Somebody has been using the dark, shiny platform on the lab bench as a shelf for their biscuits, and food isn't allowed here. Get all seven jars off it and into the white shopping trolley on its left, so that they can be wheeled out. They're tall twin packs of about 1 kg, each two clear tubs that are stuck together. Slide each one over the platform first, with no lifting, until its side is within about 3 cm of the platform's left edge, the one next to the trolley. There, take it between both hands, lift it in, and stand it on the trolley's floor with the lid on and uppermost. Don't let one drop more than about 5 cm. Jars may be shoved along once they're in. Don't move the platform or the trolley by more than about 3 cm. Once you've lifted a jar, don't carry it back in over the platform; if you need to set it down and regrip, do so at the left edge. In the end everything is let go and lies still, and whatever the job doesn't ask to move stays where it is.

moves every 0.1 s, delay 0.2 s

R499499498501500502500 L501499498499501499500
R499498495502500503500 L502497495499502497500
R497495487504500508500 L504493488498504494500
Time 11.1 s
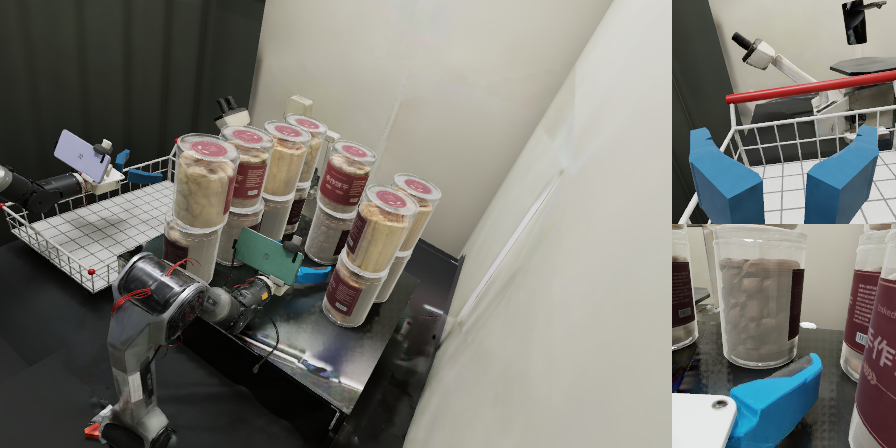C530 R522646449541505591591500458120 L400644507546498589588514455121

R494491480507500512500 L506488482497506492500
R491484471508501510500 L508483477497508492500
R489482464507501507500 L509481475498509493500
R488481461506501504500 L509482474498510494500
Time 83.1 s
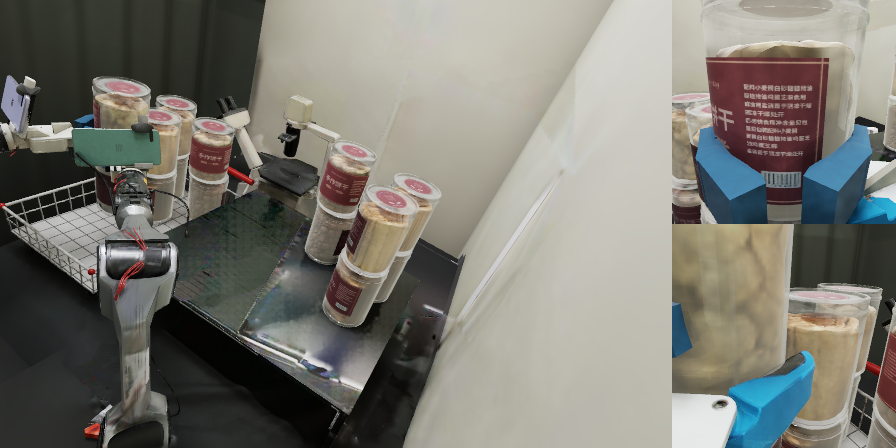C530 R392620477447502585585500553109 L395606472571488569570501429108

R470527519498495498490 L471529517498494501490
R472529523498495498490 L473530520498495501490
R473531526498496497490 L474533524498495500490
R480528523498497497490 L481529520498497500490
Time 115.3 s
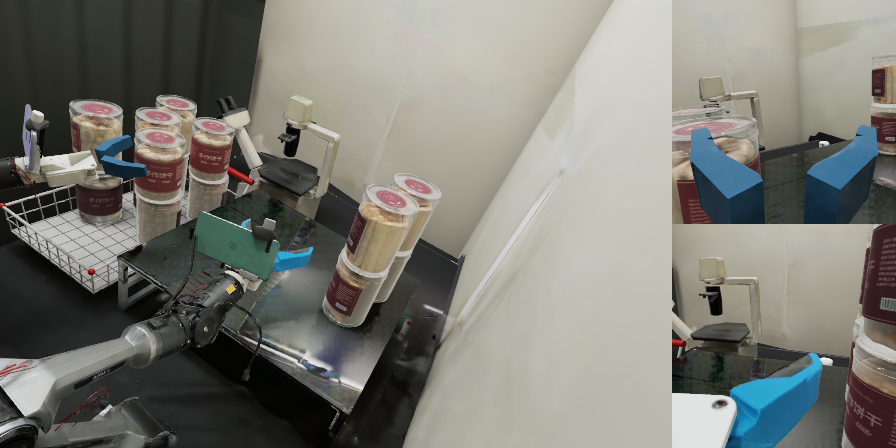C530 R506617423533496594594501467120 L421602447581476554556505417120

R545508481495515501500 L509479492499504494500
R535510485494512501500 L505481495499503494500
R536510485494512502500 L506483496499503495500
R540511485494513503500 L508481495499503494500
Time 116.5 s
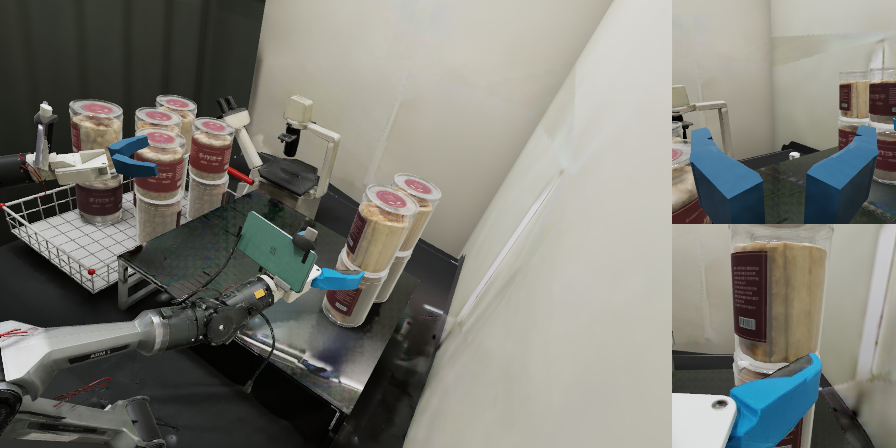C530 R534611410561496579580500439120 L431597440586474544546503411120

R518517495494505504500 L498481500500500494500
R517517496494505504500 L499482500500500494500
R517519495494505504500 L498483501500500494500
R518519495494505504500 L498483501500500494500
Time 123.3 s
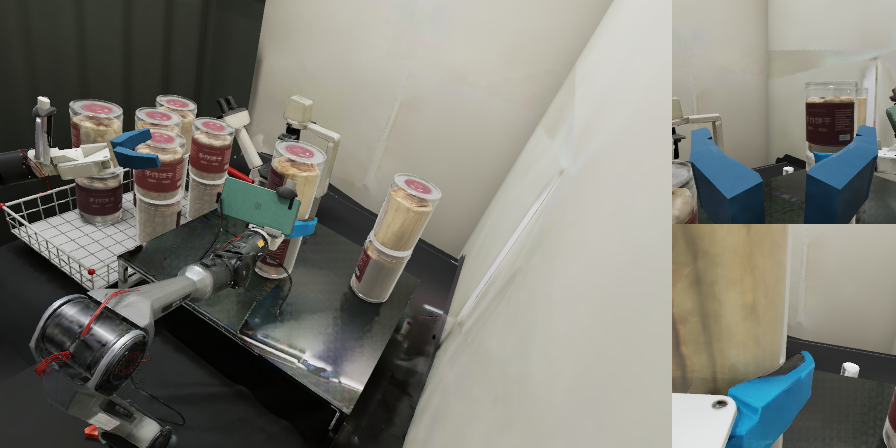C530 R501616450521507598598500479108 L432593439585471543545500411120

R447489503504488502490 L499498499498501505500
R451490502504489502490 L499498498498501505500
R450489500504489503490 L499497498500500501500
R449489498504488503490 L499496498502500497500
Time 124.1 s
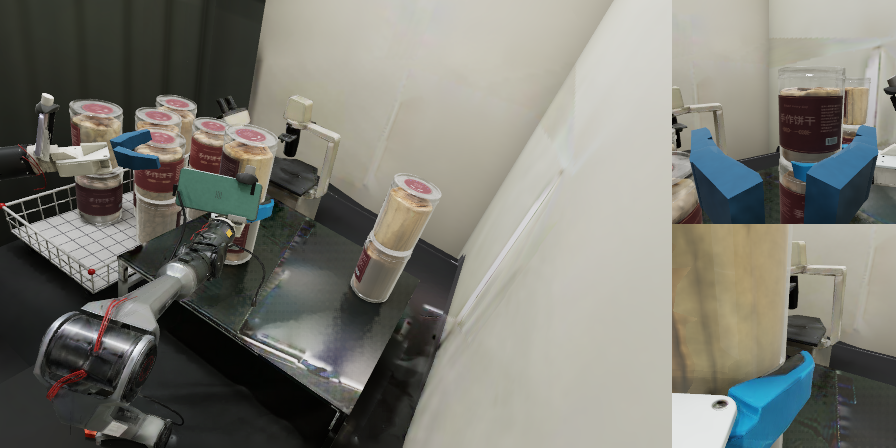C530 R473616453499507600600500501108 L432592439586473543545499411120

R452488491504489503490 L514498503502500498500
R450489489503489502490 L517499504
R456489489503490502490 L517499503
R459488488503490501490 L518496503
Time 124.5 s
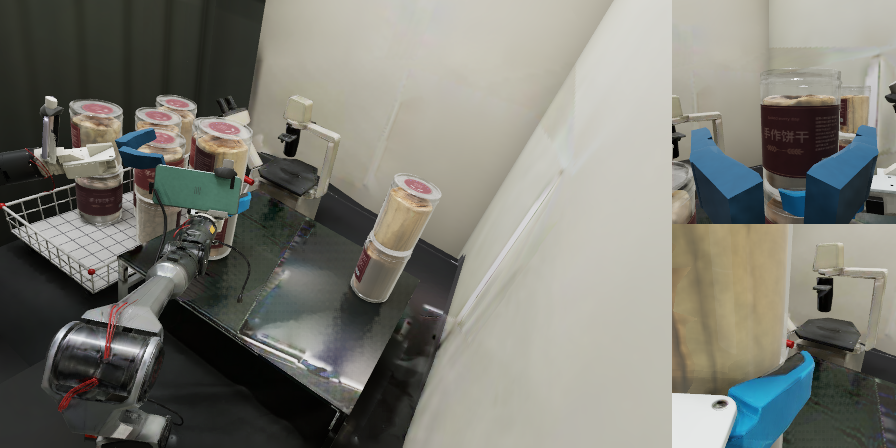C530 R459616452487507599599500513108 L436593441585471543545500411120

R462488488503491502490 L519493503
R469487489503493502490 L520493503
R475487490503494502490 L519494503
R485487492503496502490 L517495503
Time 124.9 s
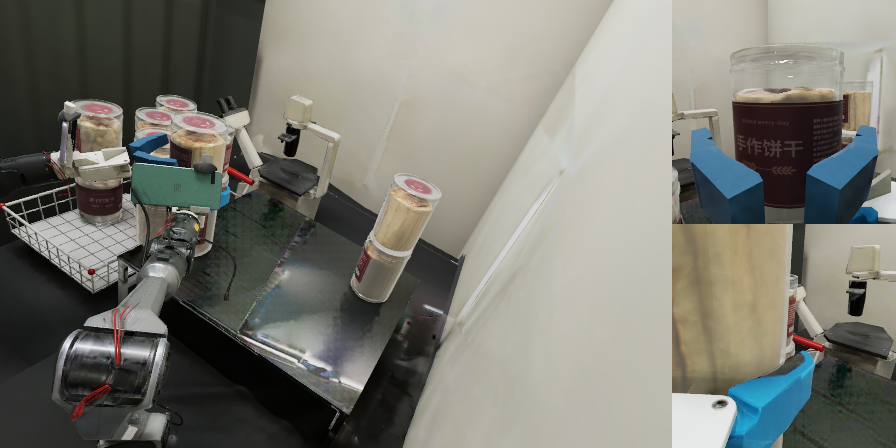C530 R446616450478507597598499522108 L442594443586472543545500411120

R491487494503498502490 L515495502
R493487494503498502490 L510495500
R493487494503498502490 L505494499
R493487494504498502490 L504495497
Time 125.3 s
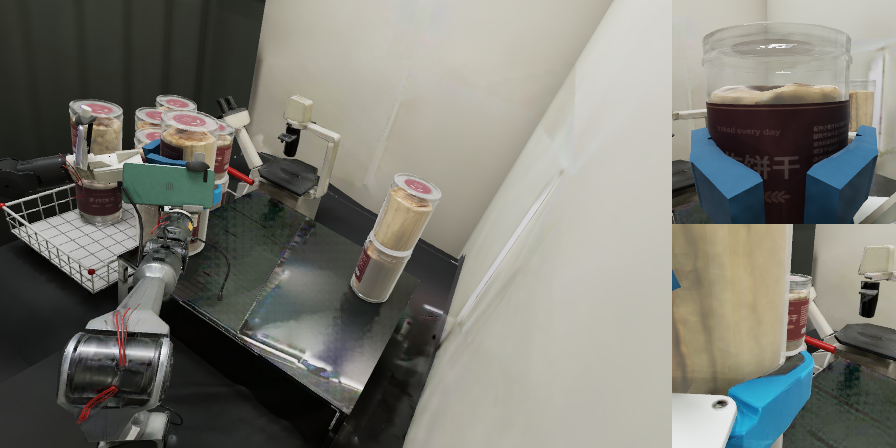C530 R445617449477507597597499523108 L446594445585471544545500411120

R493487494504498502490 L503494497
R493487494503498502490 L503494496501502499465
R494487496503498501490 L503495496501502499465
R494488497504498500490 L503496498501501499469
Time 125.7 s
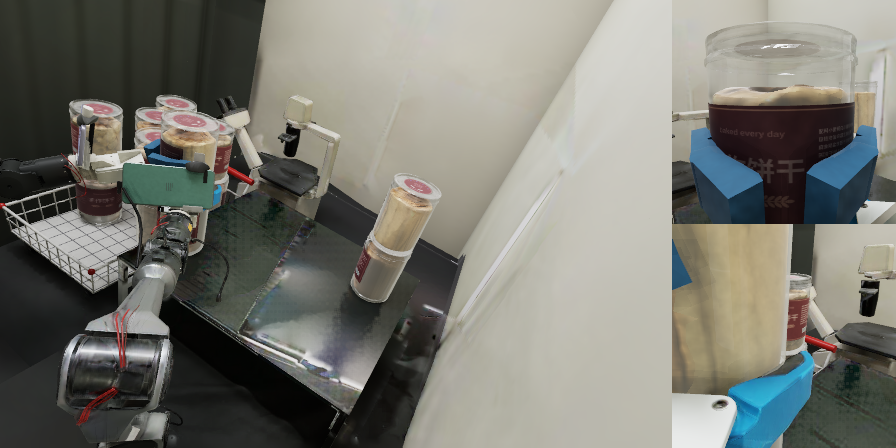C530 R445617449477507597597501523108 L446594445585471543545500411116

R494488497504498500490 L502496498501501499471
R494488497504498499490 L502496498501501499471
R494488497504498499490 L502496498501501499472
R493484496504499499490 L496491495
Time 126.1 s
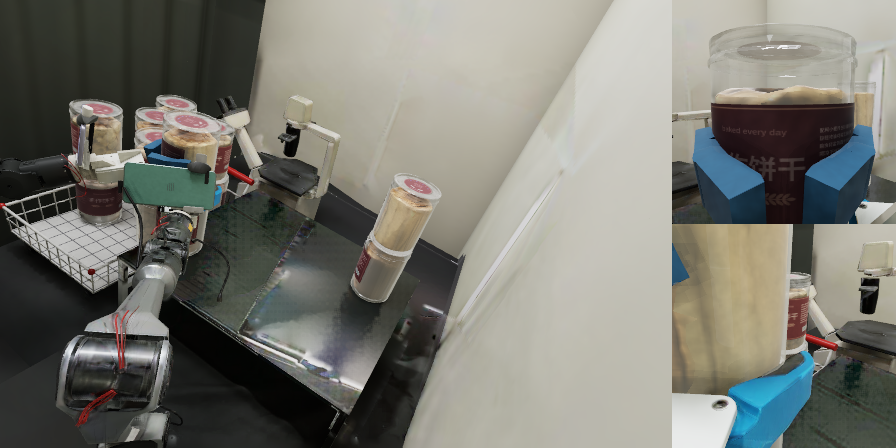C530 R445617449477507597597502523108 L446594444585471543545499411114

R493482495504499499490 L492487492
R493480495504499499490 L489485491
R494478496504499499490 L488482490
R496477497505499499490 L488480490503500498490
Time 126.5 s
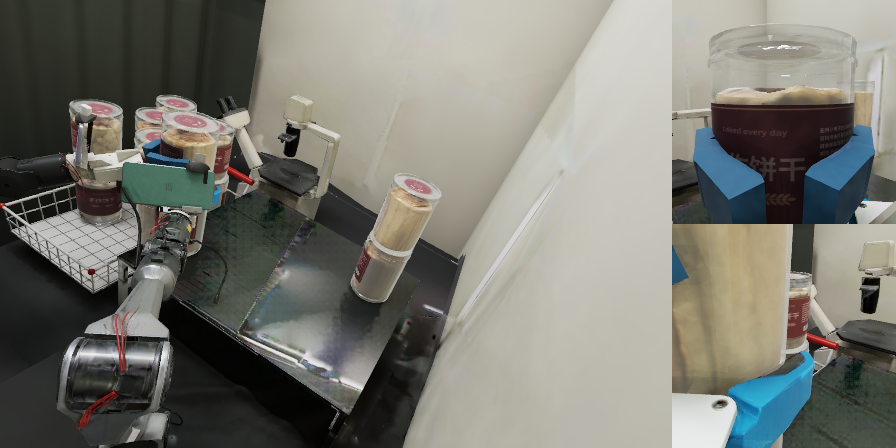C530 R444617448477508597597502523108 L445594444586473543545499411113

R499477498505500499490 L491480491503500497490
R499471496506500500490 L494475490504501497490
R498466495506500500490 L497468488504501496490
R499466495506500500490 L497469489505501496490
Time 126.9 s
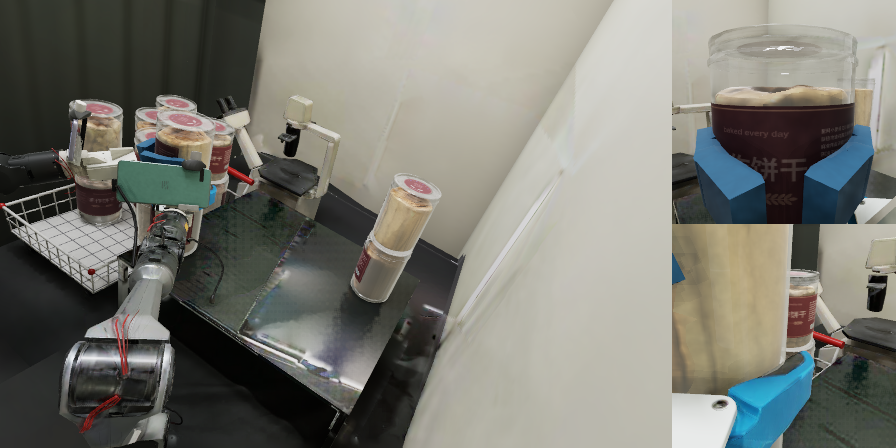C530 R442617447475510596597502524108 L443593443586475544545497411112

R499467497507500499490 L496470489506501496490
R498467498509500498490 L495471490506501495490
R498467499509500498490 L495471490507501495490
R498468499509500498490 L495471490507501495490
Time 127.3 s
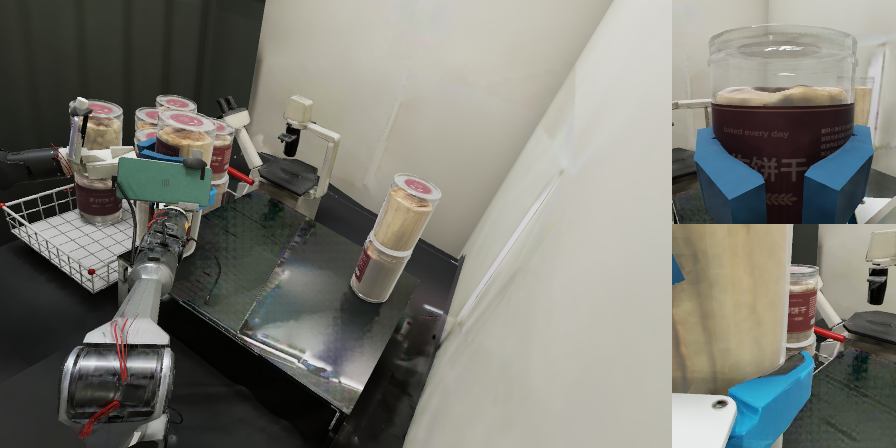C530 R442616446476512596597504524108 L443593443587477544545496411111

R499468499510500498490 L496471491507501494490
R499468499510500498490 L496471491507501494490
R499468499509500498490 L496471491506501494490
R499468499509500498490 L496471491506501494490
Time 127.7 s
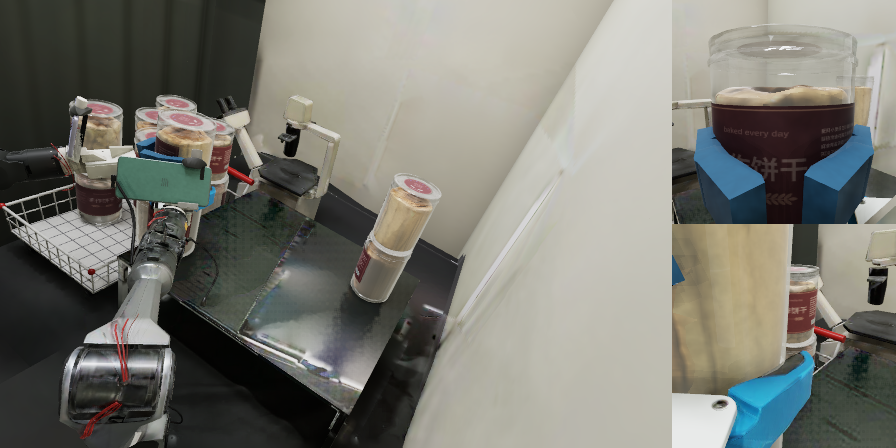C530 R442616446476512596597504524108 L443593443587477544545497411111

R499471499509500498490 L496474491506500495490
R499474499508500499490 L496477492505501495490
R499476499507500499490 L496479492505501495490
R499477499507500499490 L497480493504501495490
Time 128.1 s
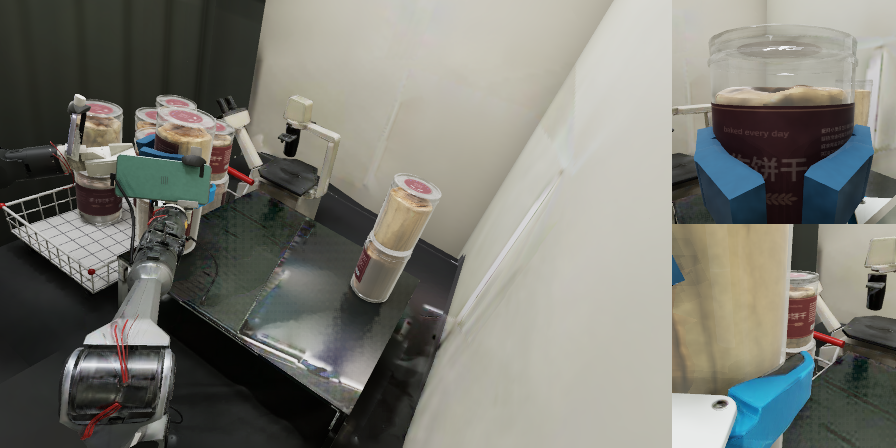C530 R442614446476510596597503524108 L443591442587475544545498411111

R499477499507500499490 L497480493504501495490
R499477499506500499490 L498479494503501496490
R499476499506500499490 L498478494502501496490
R499475499505499500490 L498477495502501496490
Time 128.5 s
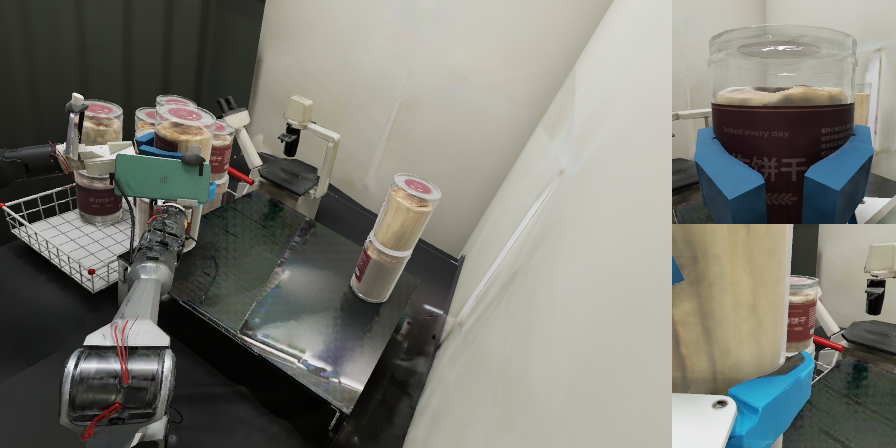C530 R442613446476509597597502524108 L443589442586474543545500410111

R499476500504499500490 L498479495501501496490
R497480499503499500490 L497482496500501497490
R496484498 L495486495
R488485497503499500490 L488488494499500498490
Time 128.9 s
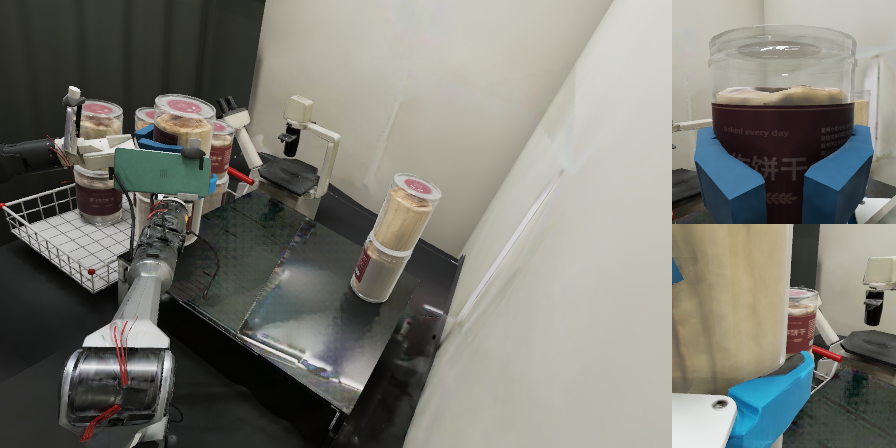C530 R442607446475506597597501525108 L442584441586471542545502411111

R480485496503498500490 L481488493
R469486495503497499490 L469490492499498497490
R460490496502496499490 L461494493498497497490
R462494497501496499490 L464499495497498498490
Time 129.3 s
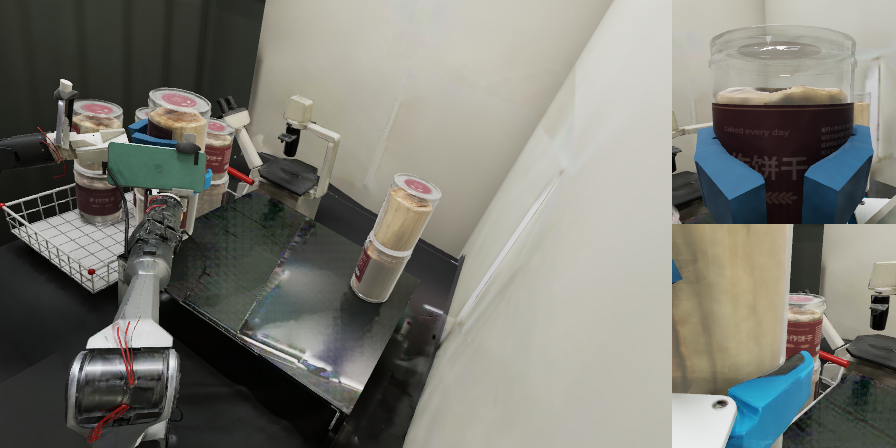C530 R435604445473503596596501527108 L435581439585470543547505412111

R461500499500496500490 L464505498496498498490
R459504501500495500490 L462509500496497498490
R458505502500495500490 L462510501496497498490
R457506505500493500490 L461512504496495499490
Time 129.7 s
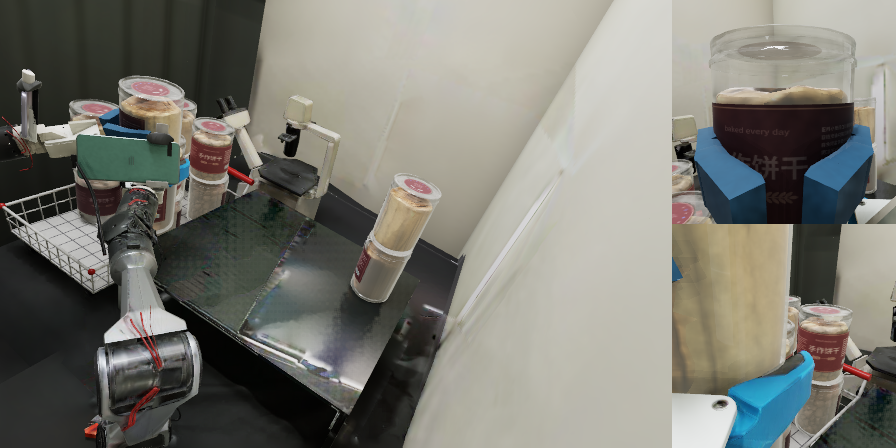C530 R424604444469502595595500531107 L424581438583468546550505414111

R456507508500492500490 L461513507496494499490
R458508509500491500490 L463514508496493498490
R459511512500490500490 L464517511496492498490
R460514515500489499490 L465520513497490498490
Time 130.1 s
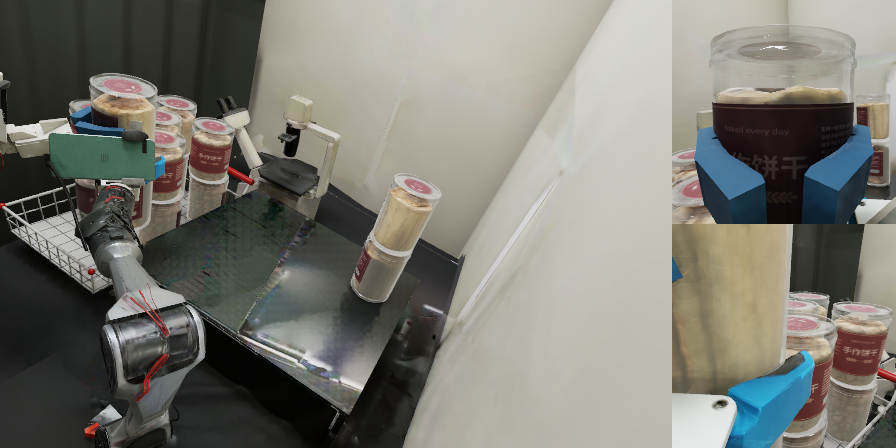C530 R410607445462503593593500538107 L411584440579469552556504417111

R463514516500489500490 L468521514497491498490
R465517517500488499490 L469523515497490498490
R467520519500488500490 L469523516497489498490
R471519519500489500490 L472521515497490498490
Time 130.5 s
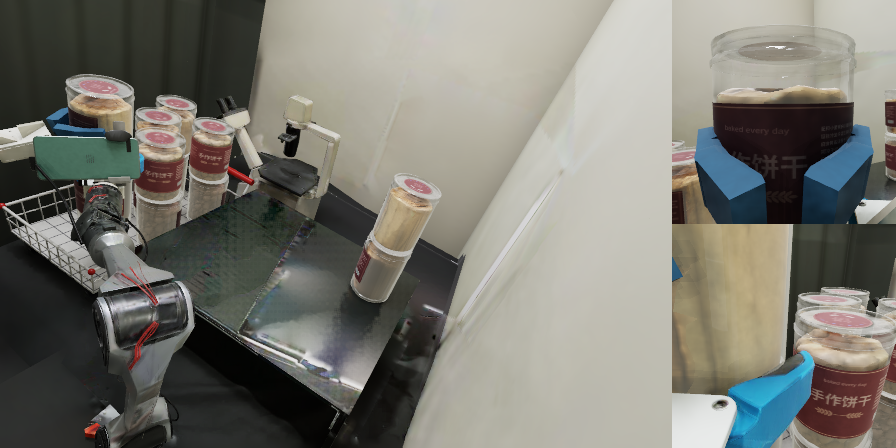C530 R396614449450504587587500550107 L398591444571468563567503426111

R471519519500488500490 L472522515498489498490
R470518520501488500490 L470521515499489498490
R470516520502488500490 L470520514500488498490
R469517518502488501490 L469521512500488498490
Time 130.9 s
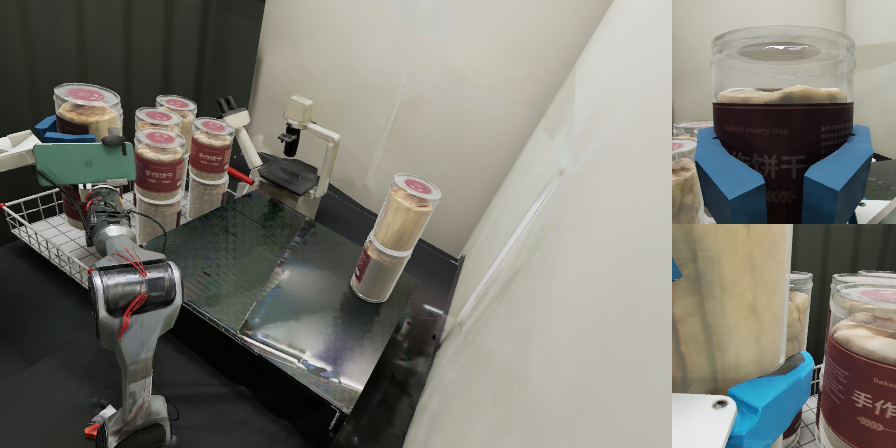C530 R388622454440507580580501560107 L390599450563470572576501435110

R468517517503487501490 L468521510500488498490
R474513514503489502490 L473517507501490498490
R475513512503490502490 L474517505501491498490
R476512510503491502490 L475516503501491498490
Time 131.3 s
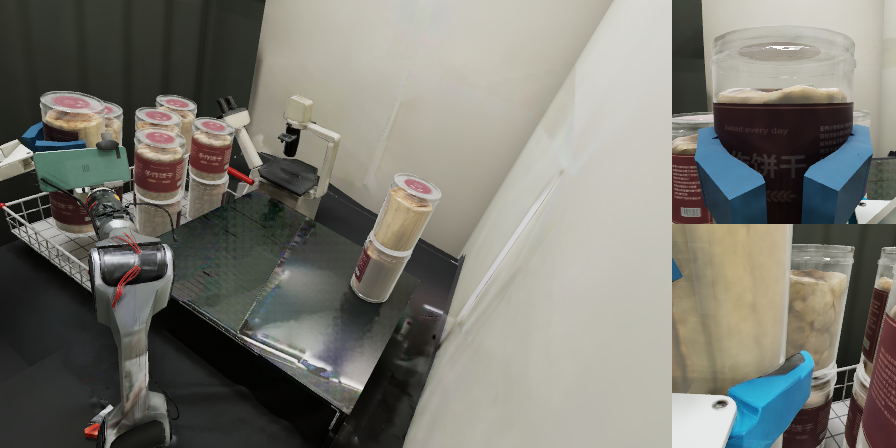C530 R376632458429508570570502571107 L379609455550470581585501448110

R482506508503493502490 L480511501501494498490
R486506507502494502490 L484510500500495498490
R488505507502495502490 L486509499501496498490
R489504506503495502490 L487509499501496498490
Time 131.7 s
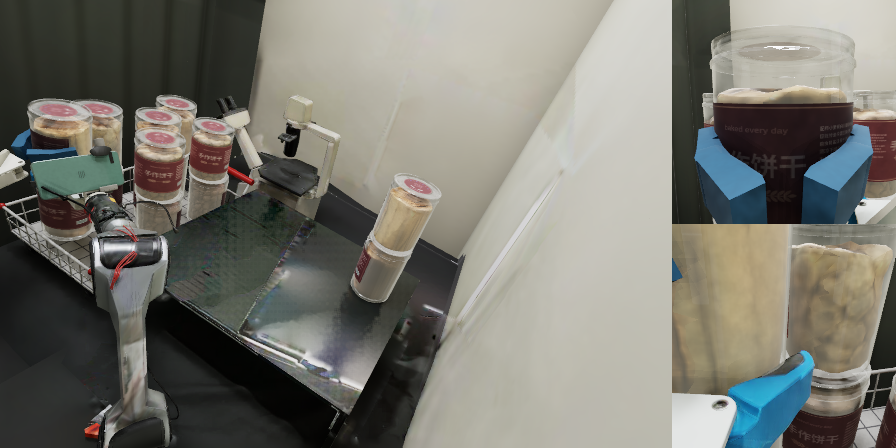C530 R369638460423508563564502577107 L372615456543470585590501456110

R494501506503497503490 L491505498501498498490
R497500506502498503490 L494504498501499498490
R499498505503499502490 L496503498
R500498505503499502490 L496502497501500498490
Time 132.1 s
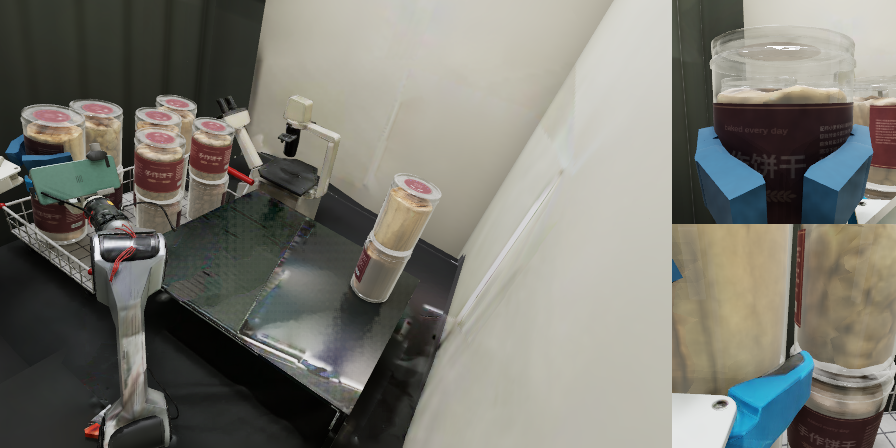C530 R366642460420508560560502580107 L369619457539470587591502459110

R501497505503499502490 L497501497
R501497505503499503490 L497501497501500498490
R501496505503499503490 L497500497
R502497505502500502490 L499501497
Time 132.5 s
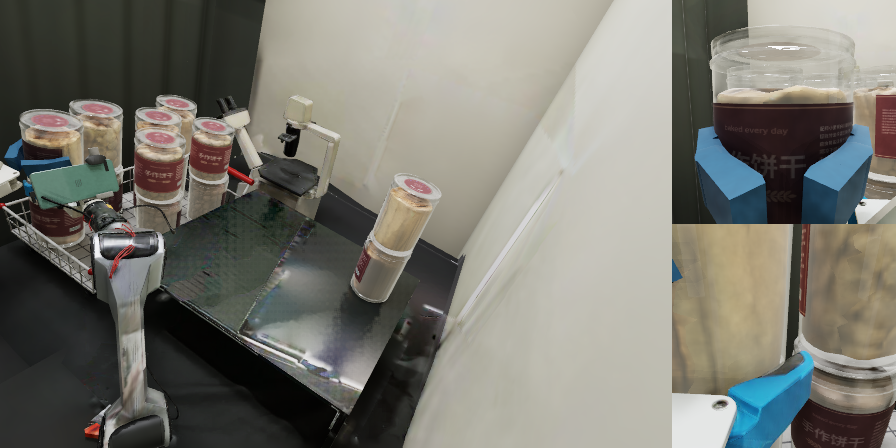C530 R364644460419507559559502581107 L368621457538470588592502461110

R504496505 L500500498
R505497505 L501500498
R505497505 L502500498
R505497505 L502500498
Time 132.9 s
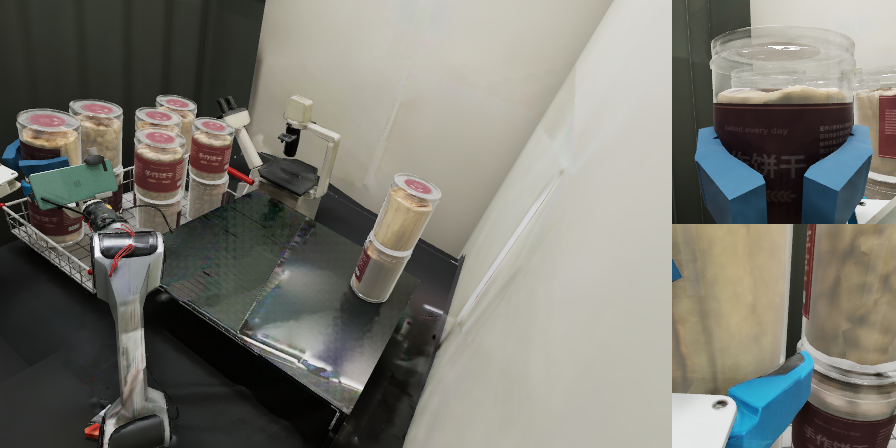C530 R364644460419507558558501581107 L367621457537469588592502462110

R505497505 L502500498
R505497505 L502500498
R505497505 L502500499
R505497504 L502500499
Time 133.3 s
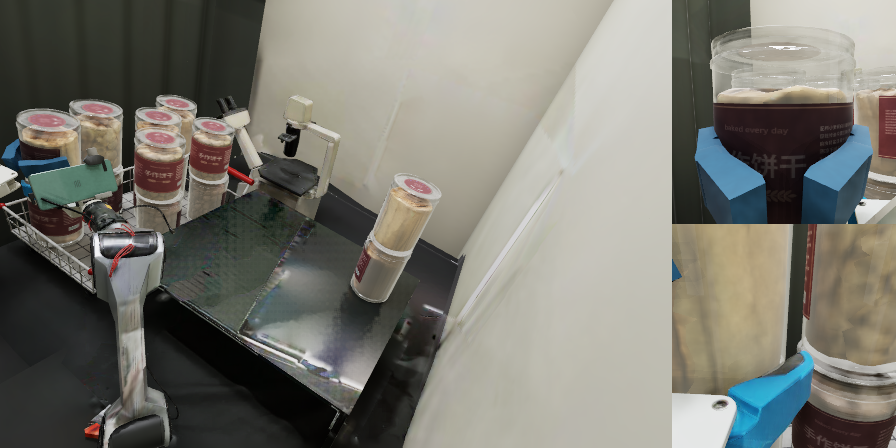C530 R363644460419506558558501581107 L367621456537469587592502462109

R505497504 L502500499
R504497504 L502500499
R504497504 L502500499
R503498503 L502500499
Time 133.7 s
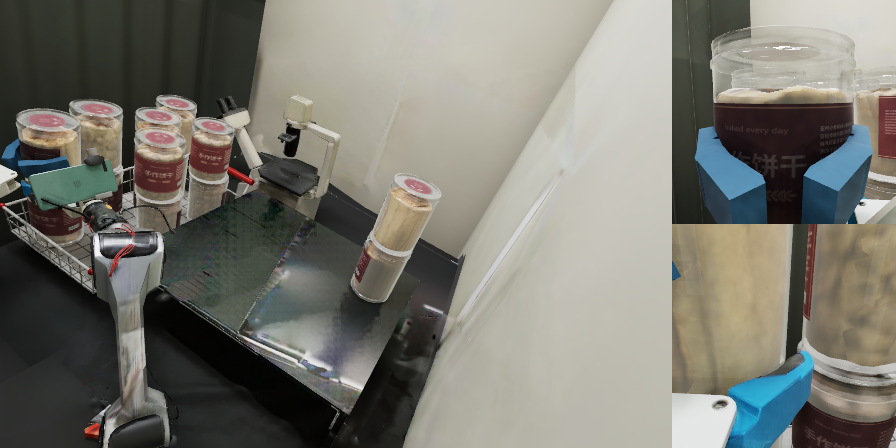C530 R363644460419506558558500582107 L367621456537469587592502462109

R503498503 L502500499
R505500501 L500503501
R507503498 L499506503498500498490
R507503498500501501514 L499505503498500498514
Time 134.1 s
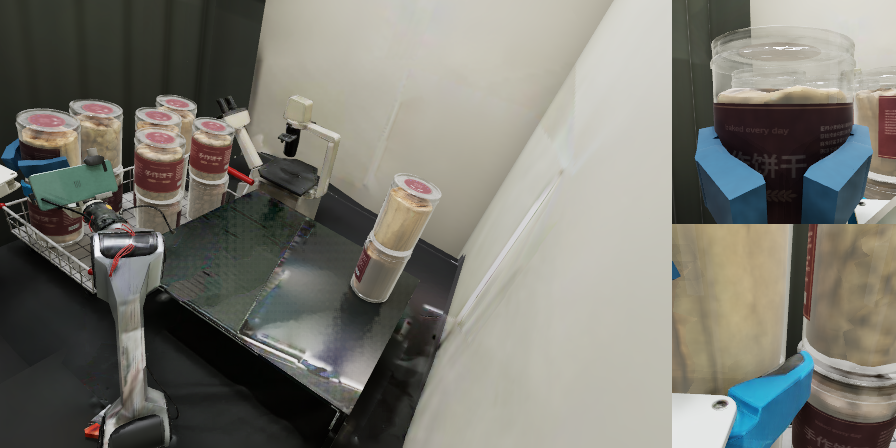C530 R363644460419506558558500582107 L367621456537468587592502461109

R506503499500501501514 L498505503498500498512
R505503499499501501511 L497505503498499499510
R507519503495502497500 L497509504499498503500
R508532505493503494500 L498512505498498504500
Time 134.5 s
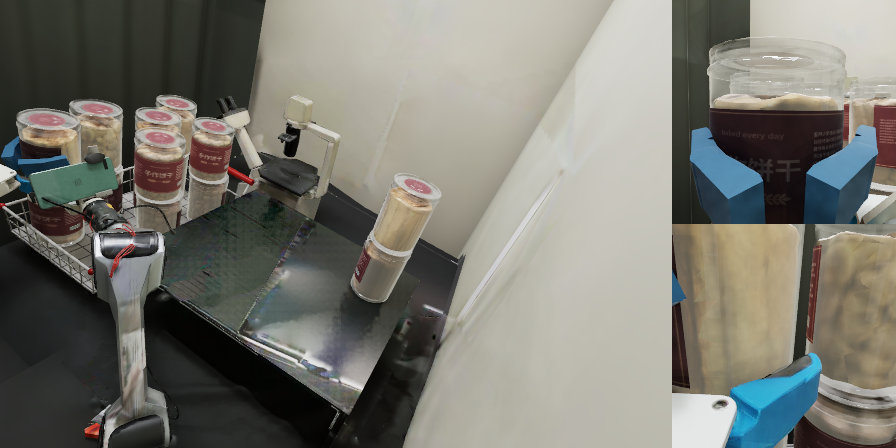C530 R363636459417496556556499583120 L367619456538466586591497459119

R508534506492503494500 L498513506498497505500
R512531502493503494500 L498511505498498504500
R516527498494503494500 L499508503498499502500
R527517492495504496500 L499503500499500500500
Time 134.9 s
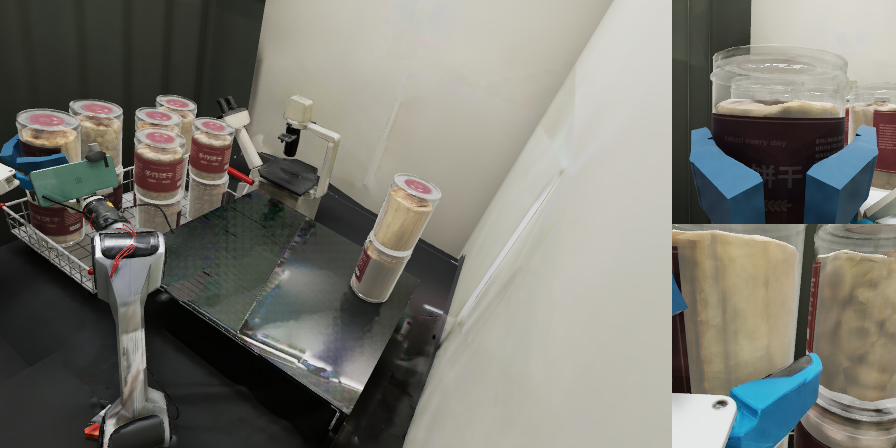C530 R364638459417498556556500583120 L367619456537466586591497460119

R535505487497505497500 L499497498500501499500
R531501488498504498500 L500496497
R533499488499505499500 L500492495502501498500
R536498486499505500500 L499489494503501498500
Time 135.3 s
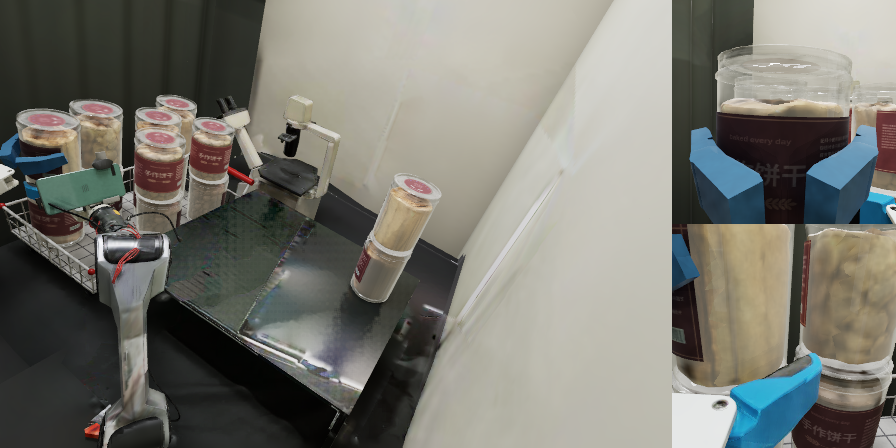C530 R373639454420502560560501580120 L366618455536465586591496460119

R542499484499506500500 L499485492503501497500
R531500491499505500500 L499488494
R532500492499506500500 L500487494504499502500
R536501491499507500500 L501486493506498505500
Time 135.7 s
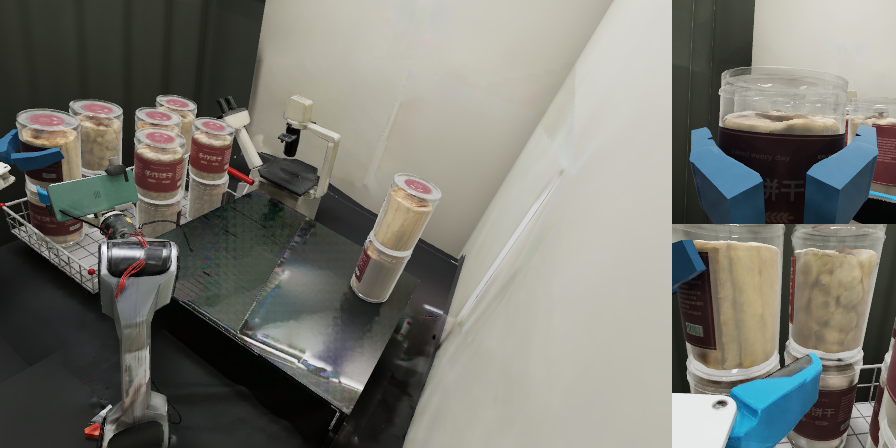C530 R383636449422501563563501578120 L365614454536461585591493459119

R543500489499509501500 L501482492507498506500
R533501493499507501500 L500486493506498505500
R534501494500508501500 L501486493505498504500
R538501494500509501500 L502485493506498505500
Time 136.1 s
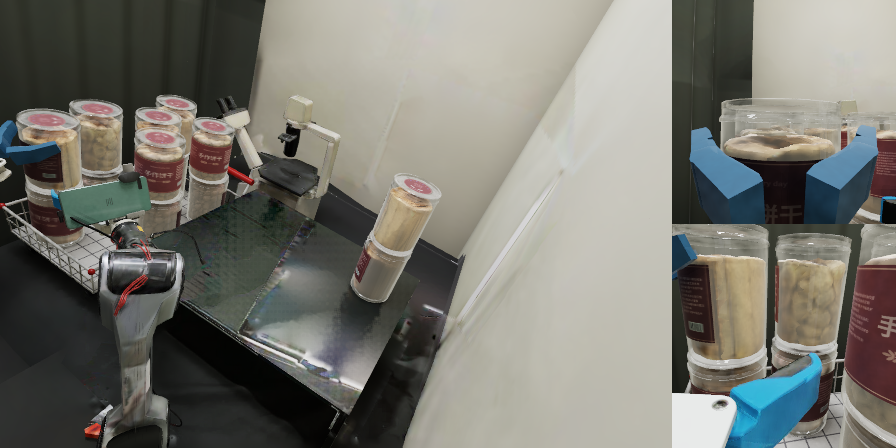C530 R394634446427500568568501573120 L365609451536457583592500460119

R545500492500510501500 L504482493507498505500
R535501495499508500500 L503487494505499505500
R535501496499508500500 L504487495504499504500
R539501496499509501500 L505486496505499504500
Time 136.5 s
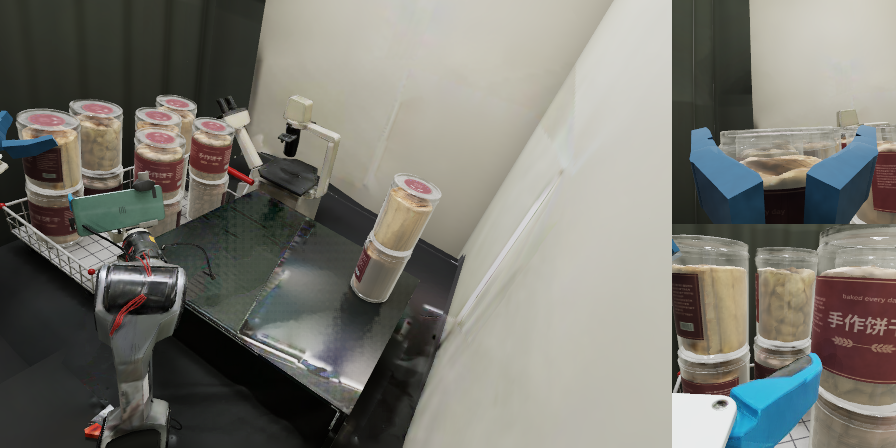C530 R406631443434497575575500566120 L365603449536452580592506461119

R546502495499511501500 L507484496505500505500
R534504497498509501500 L506489498504499504500
R534503497499509501500 L509487498503502502500
R538502498499510501500 L514487499501505500500
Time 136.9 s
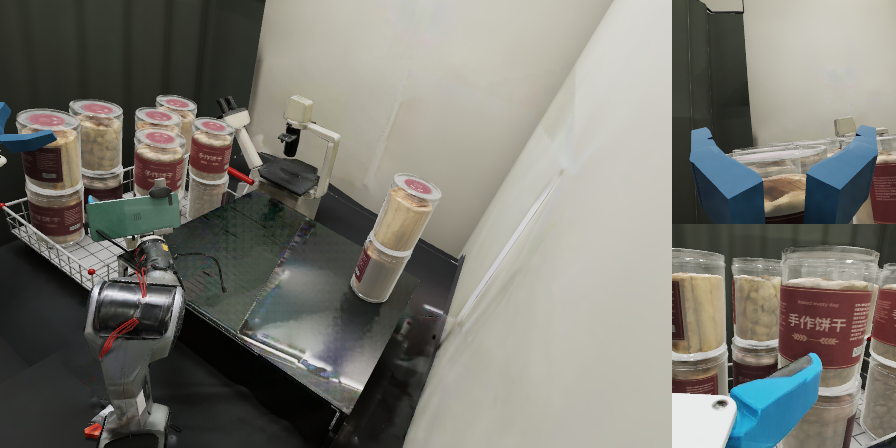C530 R418629441441495581581499559120 L367598447538449577592511462119

R546502497499512501500 L517484499501507499500
R535503498499509501500 L513488499501506499500
R535504498498510501500 L514489499501506499500
R539504498498511501500 L515490499500507499500
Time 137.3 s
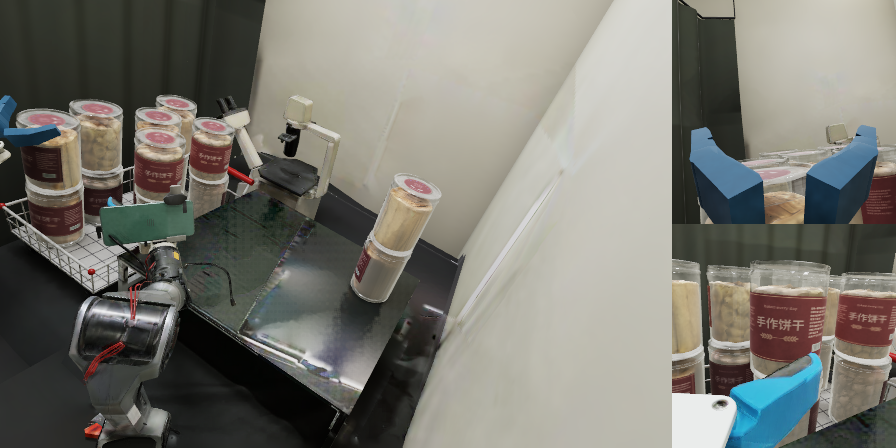C530 R429627440449493586586499551120 L370595447542448574589510456119

R546503498499512502500 L518489500499508499500
R536507500497510502500 L513491500499505499500
R536507500497510502500 L512493501498506499500
R538505498498511501500 L514495502498506498500
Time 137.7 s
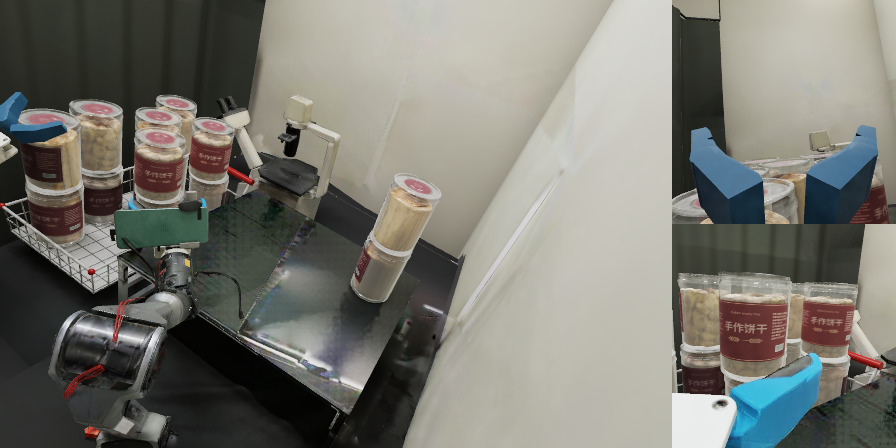C530 R441625440459490591591499541120 L375591446548448571586509449119

R546505499498513501500 L517495502497508498500
R535509499497510501500 L513497502497506498500
R536509499497510501500 L513496502497506498500
R539509499497511501500 L516497503497507499500
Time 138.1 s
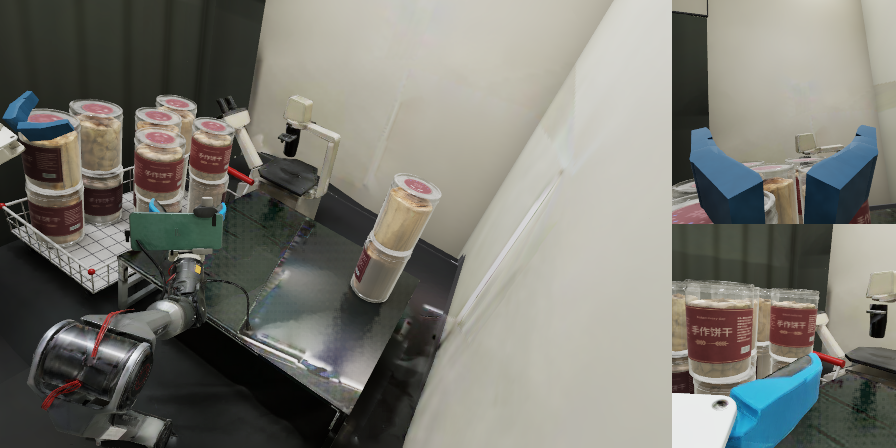C530 R452622439470487595595498530120 L380590446552449569582507443119

R546507499497513501500 L520497504496508499500
R534508499497509501500 L515498503497506499500
R535509499497509501500 L516497502498506500500
R539509499497511501500 L519497502498507501500
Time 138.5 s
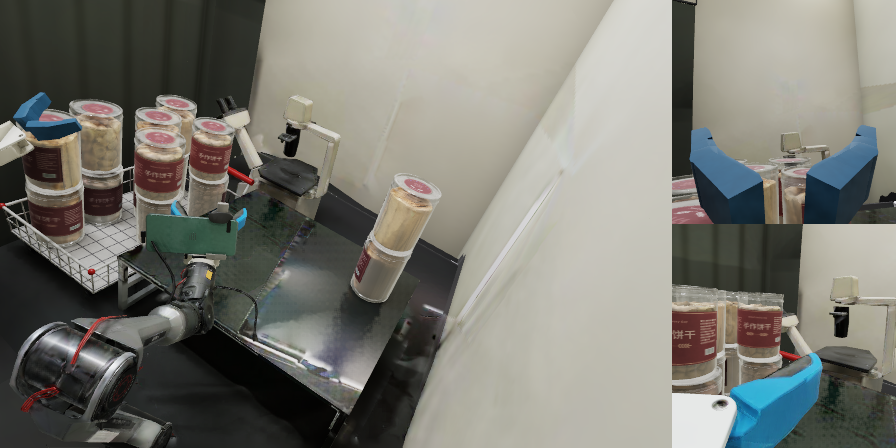C530 R465620439482486597598498518120 L385589446556451567578502437119

R545506498497512501500 L523497502498508501500
R534506498498509501500 L518498502498507501500
R536505499498510502500 L519500503498506502500
R538503499498511501500 L521499503498506502500
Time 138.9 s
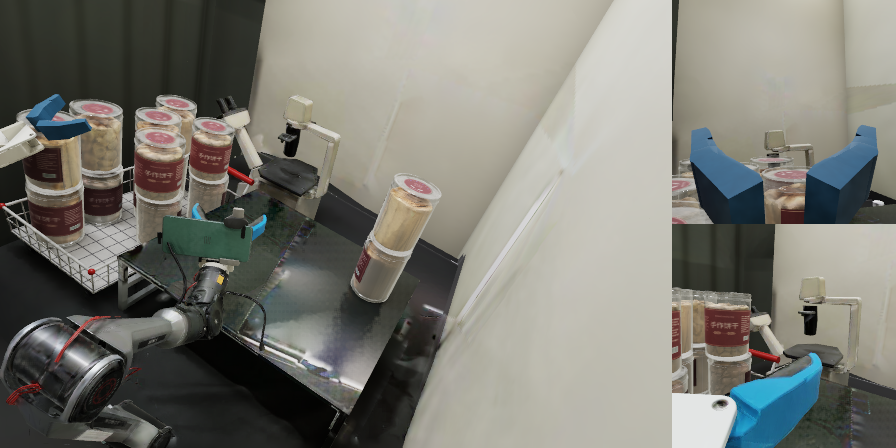C530 R476620438492486599600498508120 L391588446560453564573500431119

R546501498498512501500 L525500504498507502500
R538502499498510501500 L519500503499505502500
R539503499498510501500 L519499502499505502500
R541506500497510502500 L521499503499505502500
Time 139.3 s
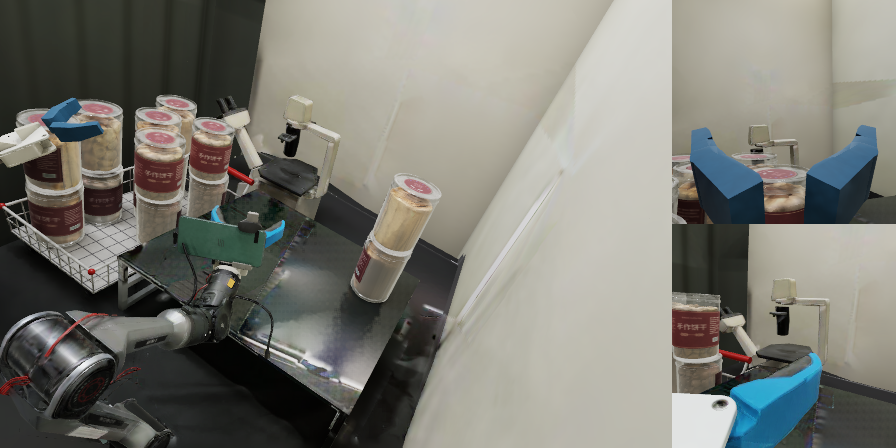C530 R488617437503484599600497496120 L398588447566456561567499426119

R548506499497512502500 L524499504499505503500
R537508500497509502500 L518500503499504502500
R538508500496509502500 L520500502499504502500
R543508500496510502500 L523500502499504502500
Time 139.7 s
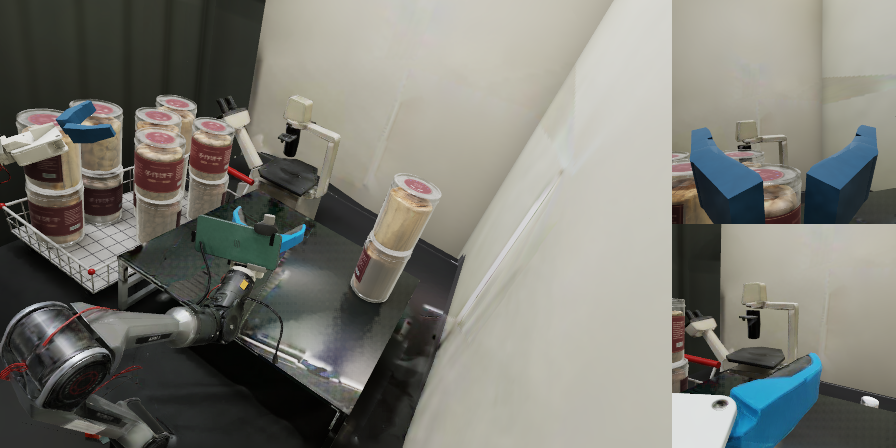C530 R500615436513483598599497486120 L404588448570458558564499423119

R550507499497512502500 L526500502499505503500
R539510500497509503500 L518500503499503502500
R540509499497509503500 L518500503499503502500
R544507498497510503500 L522502502500504502500
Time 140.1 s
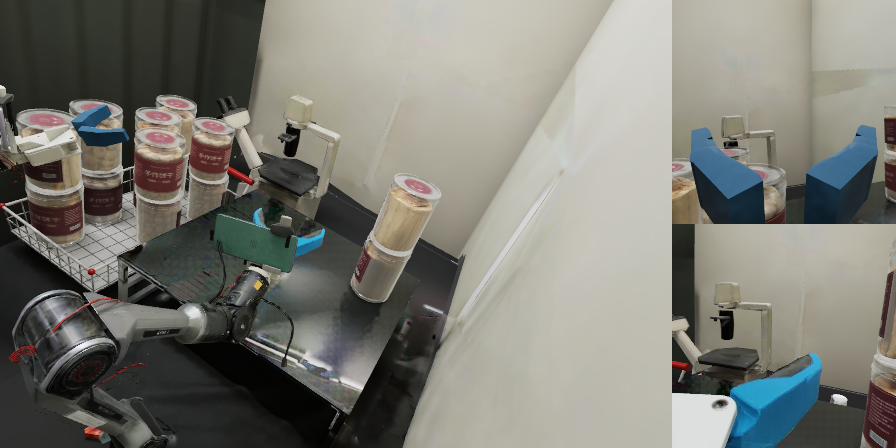C530 R510614435521483596597497478120 L410588449573461556561499421119

R551505497497511503500 L526503503500504503500
R541508498497509503500 L520502502500503502500
R542509497497509504500 L520500501500503502500
R545509496497510504500 L522500502500503502500
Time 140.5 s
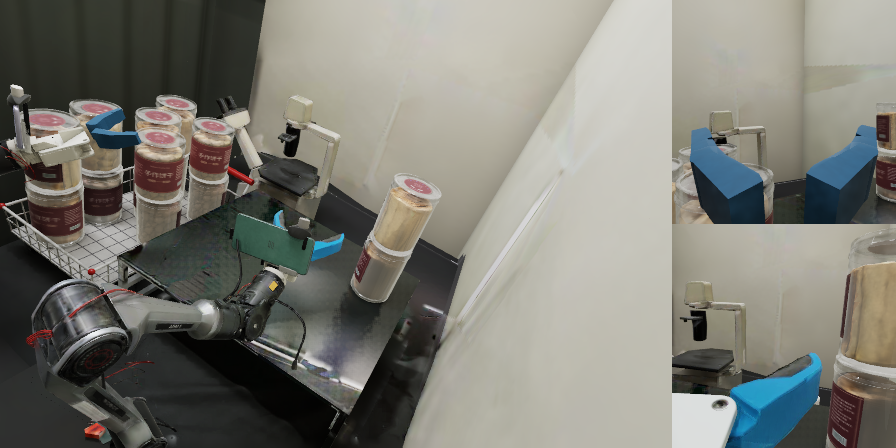C530 R522612435530482594595496469120 L417589450576464553557499418119

R552507495497511504500 L525500504499504502500
R541509496497509504500 L518500503
R541509496497509504500 L518500503499503501500
R545508496497509504500 L522501501500503501500
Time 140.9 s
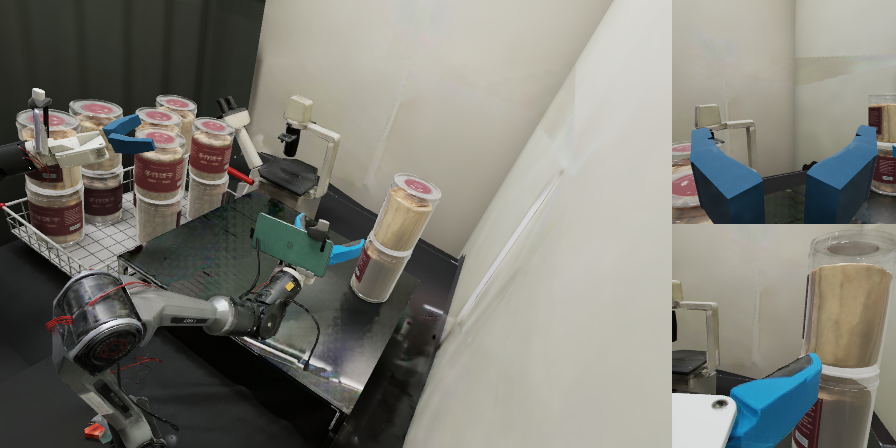C530 R535610434538483591592497461120 L425590451579467551554499416119

R550507495497510504500 L524501502500504501500
R542509495498508504500 L519501501500503501500
R537511495498507504500 L516500502500502501500
R533511496498507504500 L515500500
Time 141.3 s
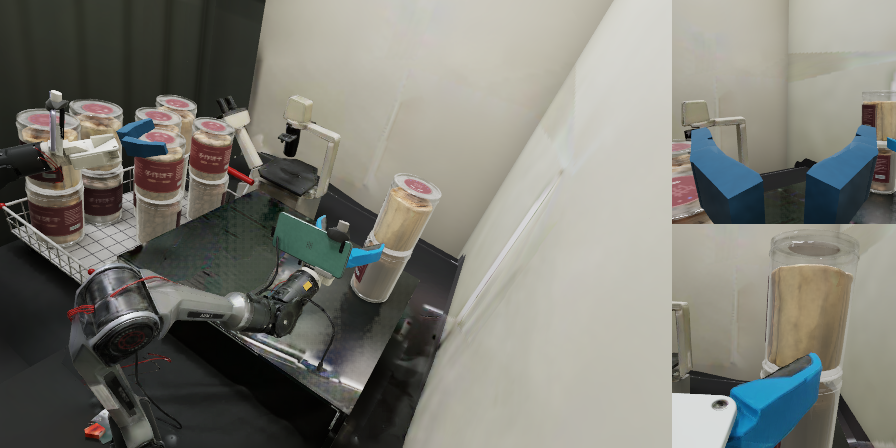C530 R545608433544483588589497454120 L431591452581468549551499414119

R531510496498506504500 L514500501500502501500
R528510496498506504500 L511501502
R525511496498505504500 L509500502
R522512497497504504500 L508501501501501501500
